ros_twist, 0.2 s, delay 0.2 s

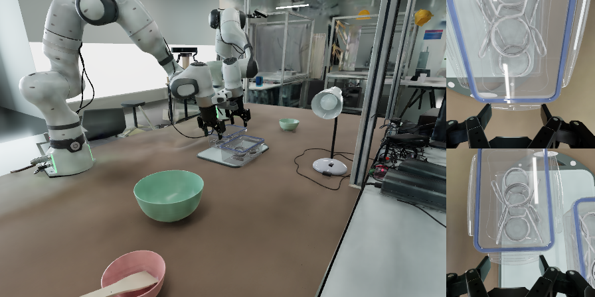R 355 -32 77, 0 27 -96, 100 0 0, 79. L 353 197 83, -1 26 -97, -100 0 1, 79. Camera 1078 -961 465, -55 76 -36, 81 58 -1

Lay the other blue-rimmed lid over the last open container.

right_twist: {linear: {x: 0.001, y: -0.004, z: -0.003}, angular: {x: 0.01, y: -0.01, z: -0.01}}
right_gripper: {position: 0.088}
left_twist: {linear: {x: 0.003, y: -0.003, z: 0.003}, angular: {x: 0.00, y: 0.00, z: 0.00}}
left_gripper: {position: 0.088}
